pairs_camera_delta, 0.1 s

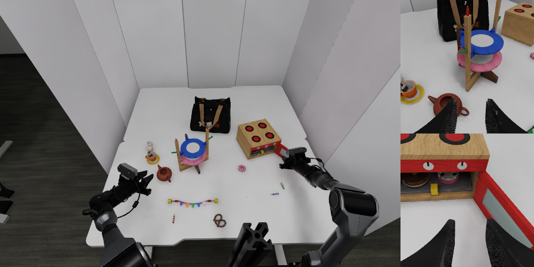R 439 122 1005, -9 -24 97, 98 -20 5, 29. L -214 171 814, 47 -27 84, 86 37 -36, 26. Camera 961, -2 -68 -73

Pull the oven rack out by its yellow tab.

R: position x=-52 y=-13 z=+39 rotation rx=+2.0 ry=-8.7 rz=-0.8 grip=+1 | L: position x=+0 y=+0 z=+0 grip=+1
